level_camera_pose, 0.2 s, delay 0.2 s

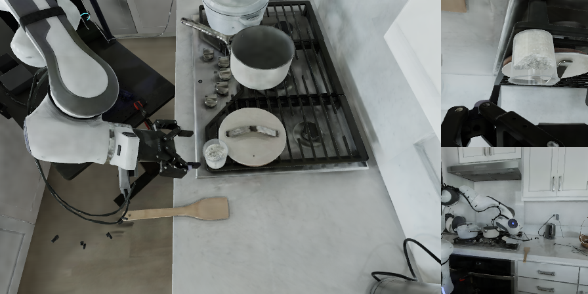R -62 569 284, 81 55 20, -25 1 97, 87. Camera 705, 0 89 46, 100 0 0
R484642321581555520475501597087

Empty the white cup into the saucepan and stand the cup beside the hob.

R497653323580557520475500597087
